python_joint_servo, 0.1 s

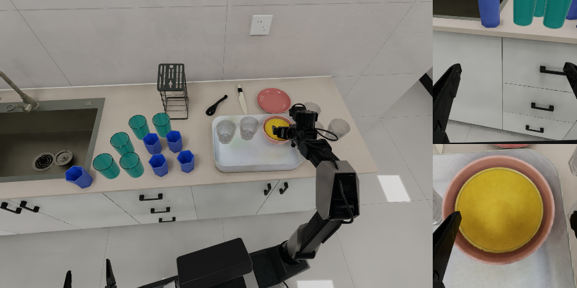R joints -14 101 -73 11 -3 2, 429 -453 120, 75 -21 -63, -28 -96 -1, 105. L joints 0 0 0 -1 1 0, 126 341 86, 100 1 -2, 1 -100 1, 106. Camera -3 -3 869, 49 -16 -85, -28 -96 2
right.servo_j([-0.237, 1.763, -1.266, 0.184, -0.046, 0.031])
right.gripper.move(0.105)
left.servo_j([0.005, -0.001, -0.001, -0.016, 0.026, 0.000])
left.gripper.move(0.106)

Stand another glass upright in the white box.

right.servo_j([-0.317, 1.744, -1.252, 0.200, -0.034, 0.030])
right.gripper.move(0.106)
